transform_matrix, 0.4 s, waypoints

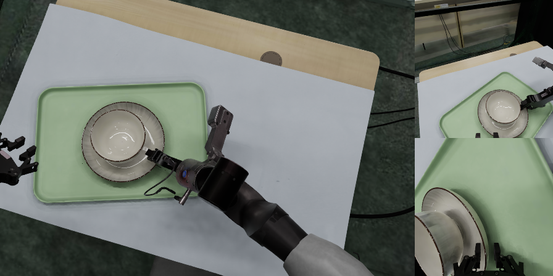R 349 250 25, 20 60 -78, -18 -76 -63, 20. L 266 447 233, 73 -30 -61, -37 -93 2, 20. Camera 151 82 1076, 25 7 -96, 27 -96 0
right matrix: 0.964 -0.178 0.196 0.349 -0.261 -0.758 0.597 0.250 0.042 -0.627 -0.778 0.025; gripper: 0.020
left matrix: 0.571 -0.369 0.734 0.266 -0.209 -0.929 -0.305 0.447 0.794 0.020 -0.607 0.233; gripper: 0.020

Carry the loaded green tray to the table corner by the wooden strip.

right matrix: 0.968 -0.164 0.191 0.347 -0.248 -0.757 0.605 0.224 0.046 -0.633 -0.773 0.052
left matrix: 0.763 -0.194 0.617 0.278 0.003 -0.953 -0.303 0.482 0.646 0.233 -0.727 0.177
